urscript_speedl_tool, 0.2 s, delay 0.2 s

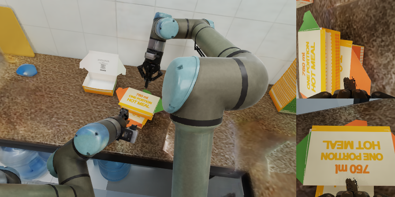R 47 617 635, -16 88 -44, -94 0 35, 0. L -37 637 429, 24 71 67, -24 71 -66, 1. Camera 772, 7 75 66, 100 -9 0

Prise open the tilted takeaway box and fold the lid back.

speedl(in_tool([0.000, 0.000, 0.000, 0.00, 0.00, 0.00]), a=5) # right
rq_move(255) # right
speedl(in_tool([0.017, -0.037, 0.108, 0.00, 0.00, 0.00]), a=5) # left
rq_move(254) # left
